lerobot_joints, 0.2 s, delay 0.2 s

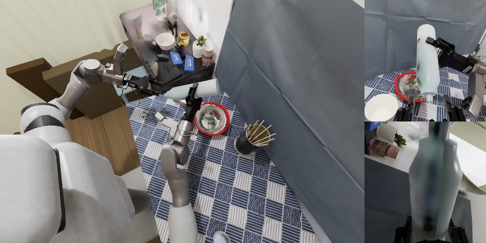R joints 34 8 -67 -92 -86 21 13, 475 207 282, 73 67 15, -35 19 92, 58. L joints 37 26 -47 -125 -45 33 -57, 344 306 258, 75 -64 -15, -60 -76 26, 50. Camera 245 -99 849, 19 35 -92, 89 -46 0
{"right_j1.pos": 34.5, "right_j2.pos": 8.3, "right_j3.pos": -67.0, "right_j4.pos": -92.4, "right_j5.pos": -86.5, "right_j6.pos": 21.1, "right_j7.pos": 12.9, "right_grip.pos": 83, "left_j1.pos": 36.7, "left_j2.pos": 26.0, "left_j3.pos": -46.8, "left_j4.pos": -125.1, "left_j5.pos": -44.6, "left_j6.pos": 33.3, "left_j7.pos": -56.7, "left_grip.pos": 72}

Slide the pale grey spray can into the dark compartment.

{"right_j1.pos": 34.8, "right_j2.pos": 8.2, "right_j3.pos": -67.1, "right_j4.pos": -92.7, "right_j5.pos": -86.5, "right_j6.pos": 21.3, "right_j7.pos": 12.7, "right_grip.pos": 25, "left_j1.pos": 36.5, "left_j2.pos": 25.9, "left_j3.pos": -46.6, "left_j4.pos": -125.1, "left_j5.pos": -44.7, "left_j6.pos": 33.3, "left_j7.pos": -56.6, "left_grip.pos": 72}
